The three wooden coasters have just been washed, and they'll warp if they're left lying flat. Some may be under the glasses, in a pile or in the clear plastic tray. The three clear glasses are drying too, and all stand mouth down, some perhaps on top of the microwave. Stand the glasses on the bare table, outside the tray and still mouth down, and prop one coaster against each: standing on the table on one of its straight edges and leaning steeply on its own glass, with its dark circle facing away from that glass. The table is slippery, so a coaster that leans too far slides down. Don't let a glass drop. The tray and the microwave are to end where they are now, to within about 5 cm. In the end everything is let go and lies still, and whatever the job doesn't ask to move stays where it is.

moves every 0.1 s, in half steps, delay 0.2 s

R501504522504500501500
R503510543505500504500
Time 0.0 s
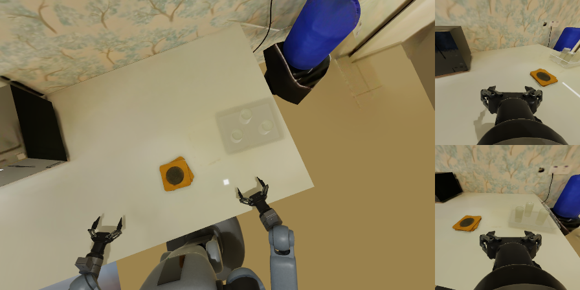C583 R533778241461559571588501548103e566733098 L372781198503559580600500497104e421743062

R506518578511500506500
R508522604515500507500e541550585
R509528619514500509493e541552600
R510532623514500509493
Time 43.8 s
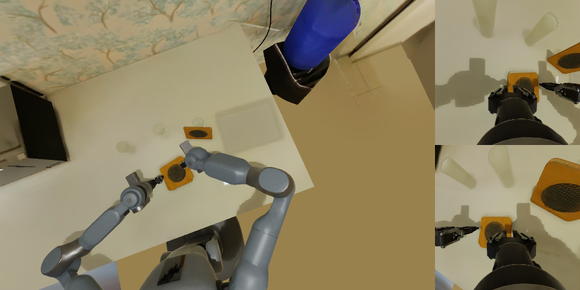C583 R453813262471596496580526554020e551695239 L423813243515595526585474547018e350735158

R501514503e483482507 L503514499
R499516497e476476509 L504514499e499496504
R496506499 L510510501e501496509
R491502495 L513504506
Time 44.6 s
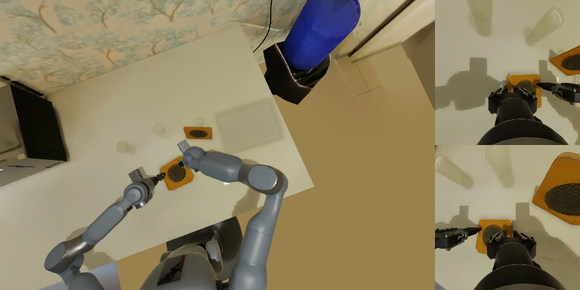C583 R452816264472596498581525554020e543691242 L424816246514596526584475547018e352736161

R492484487 L511484497
R490474486 L511474499
R490464491e496462501 L512462502
R490460492e494456500 L511458504e489478509
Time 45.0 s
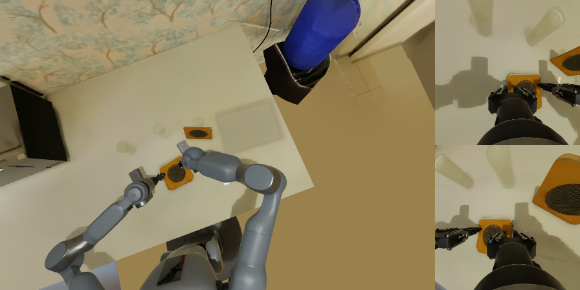C583 R452814263472596498581524554020e541686242 L424815245513596525584476548018e351735162

R490474492 L511472504e491482508
R490490491 L509488503
R492498487 L511496499
R491498489 L511494499
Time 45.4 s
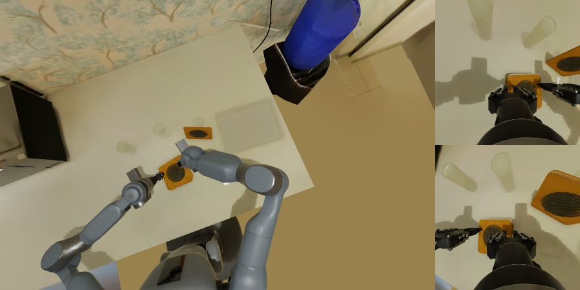C583 R451809264472596498581524554020e541681242 L424810246514596525584476548018e350733163

R491498489 L511494499
R491498489 L511494499
R491498489 L510496501
R492498491 L508496501
R492498491 L508496501
R492498491 L508496503
R492498491 L508496503
R492498491 L508496501
R492498491 L508496501
R492498491 L508496503
R492498491 L509496503
R492498491 L509496503
R492482491509502505500 L507482504511504499500
R494466492516504508500 L506466506518506504500
R491446495527506513500 L504450514531510508500
R488436504539510517500 L500442525540514513500
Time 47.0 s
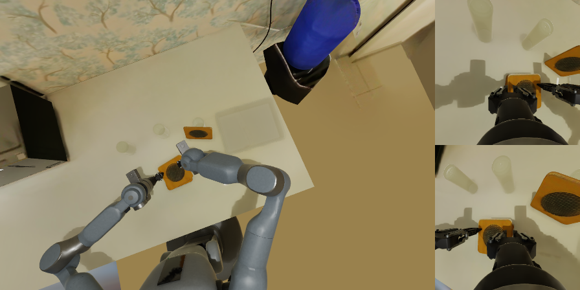C583 R451806264470595505581523554020e544680241 L423807247512594531586474545018e349732161

R479442512542510518500 L491450535542516514500
R471452524542510518500 L482460549544516514500
R464462532542510518500 L477466558544516514500
R465470535543510516500e487546508 L476470559544516514500
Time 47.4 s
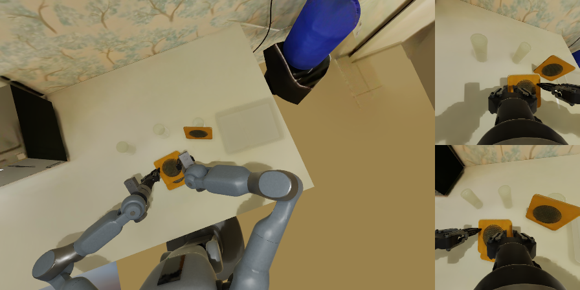C583 R447792272460581542584515552020e550680239 L418795259505578562593474525018e345729154

R463476534543510516500e475558513 L474476561544514514500e494508466
R460480533541510518500 L472480560544514514500e499514470
R465490530537508516500 L478490554538512513500
R471498530535506514500 L484498549534512513500
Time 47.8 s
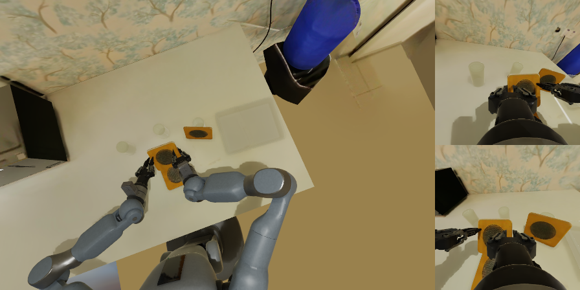C583 R442787281457561567588509547020e546688241 L411789271505557582597479509019e343729150

R481506525536508512500e468584500 L495506540534512513500
R484508522537508514500e477604492 L499510535536512512500
R489520520537510516500 L503518535536514512500
R488522523539510515500 L503522537537514514500
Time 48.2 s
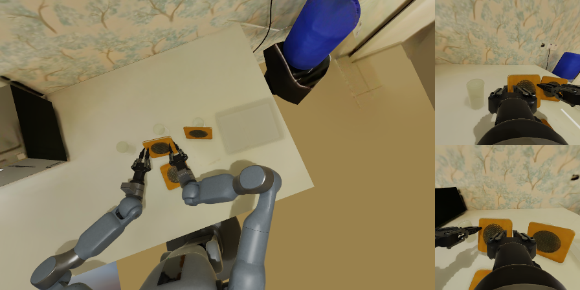C583 R439786288458535584590505543020e537702241 L408787281507532594599489497019e345732148

R488522517532506511500e483606469 L504524527528510511500e532544506
R490518511523504508500e510598463 L507524517518508508500e527538502
R497508508511504506500 L515512507509506503500
R493500502 L511508499
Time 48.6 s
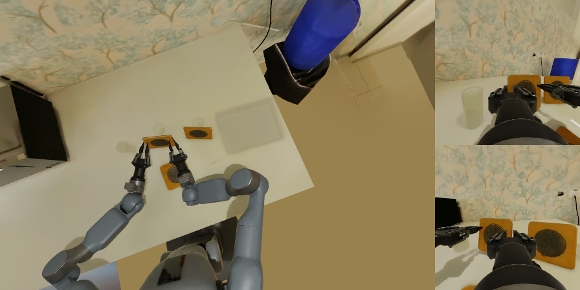C583 R439791292462511592592504538021e533720238 L406790288512511599599499488019e349738149

R491492501 L509502497
R492494499 L511502497
R492494497 L511502497
R492494497 L511502497
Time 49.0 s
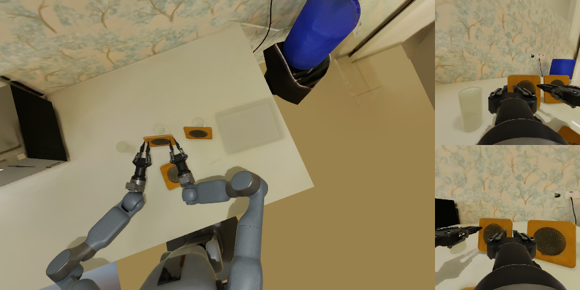C583 R439791292462511592593504537021e533724236 L406790288512510599599499488019e350740150

R492496497 L509502497
R492496497 L509502497
R492496497 L509502497
R492496497 L509500499
R492496497 L509500499
R492498497 L509500499
R492498497 L509500499
R492496497 L509500499
R492496497 L509500499
R493496496 L509500499
R492504504498498499500 L510508508
R491508514497498497500 L509514518497502497500
R492508516e522526484 L508514520497504497500
R491504514501500498500e529538476 L507508517499504497500
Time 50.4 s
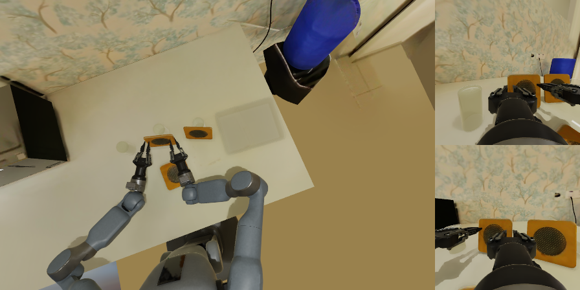C583 R439792295463512592593503537021e534726235 L406793290512512599599498488019e351741151

R496512505 L512510508
R495508503 L511506506
R498504499e526526479 L504504501
R503502497e536530474 L498504499
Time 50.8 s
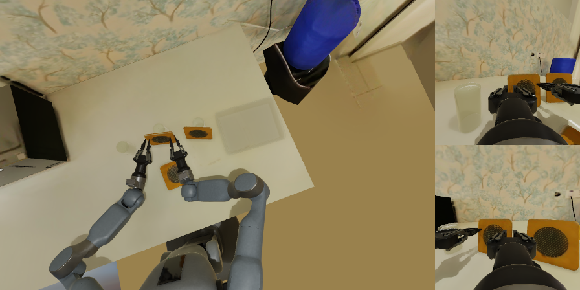C583 R438793297463512592593502537021e538730232 L406794292513512598599497487019e352741152

R506504496 L501502498
R508502496 L493502496
R509502497e527516484 L489502494
R516502497e531520477 L487502494
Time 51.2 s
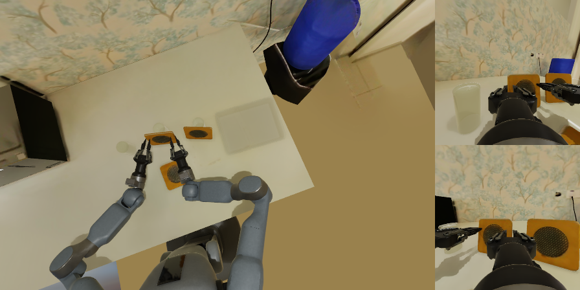C583 R438793296462512592592502538021e542734229 L406794292515512598599497486019e352741152

R524508497 L485502495
R521506501 L482502496
R516506503 L482504498e499504489
R513506504e511506491 L485504499e501506490
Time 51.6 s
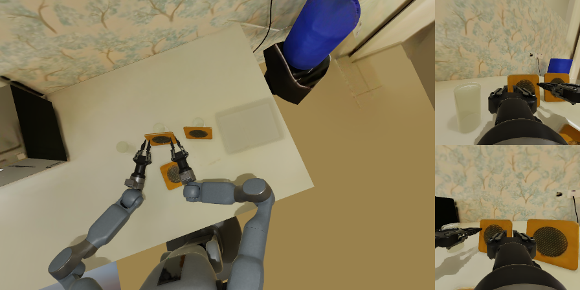C583 R440793295461512591592503539020e544736227 L406794291516512598599497485018e351741151

R513506504e511506491 L487502500
R517508506 L487502502
R515506505 L487502502
R511504504 L489500501
